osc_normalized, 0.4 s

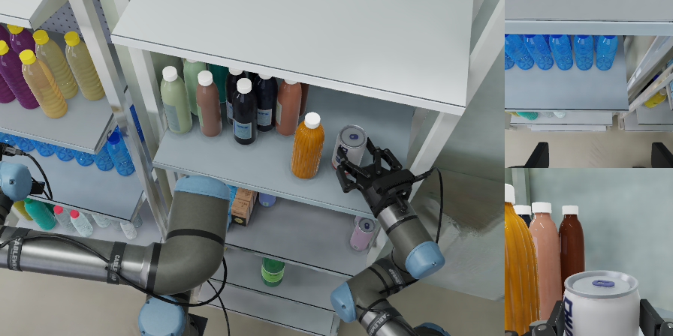R 425 -83 528, 80 60 0, 60 -80 1, 65. L 190 670 410, 49 -1 -87, 1 -100 1, 88. Camera -245 -25 1505, 49 13 -86, 26 -96 0

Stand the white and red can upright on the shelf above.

[-0.003, -0.003, 0.006, 0.000, 0.000, 0.000, 0.30, 0.000, 0.000, 0.000, 0.000, 0.000, 0.000, -1.00]
